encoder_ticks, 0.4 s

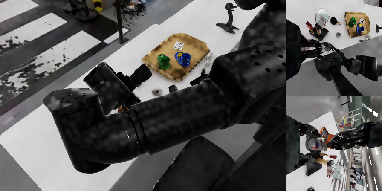R joints -5 -21 63 -95 -16 7 -18, 324 134 107, 67 64 -39, 69 -72 0, 56. L joints -97 60 -124 -118 31 19 -40, 328 143 188, -13 -44 -89, -96 29 -1, 7. Camera 5 535 918, 38 -48 -79, -78 -62 0
1995,1803,2761,964,1869,2126,1840,56,949,2731,637,708,2397,2264,1592,7

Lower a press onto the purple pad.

1995,1803,2761,964,1869,2126,1840,15,979,2718,630,743,2388,2236,1606,0
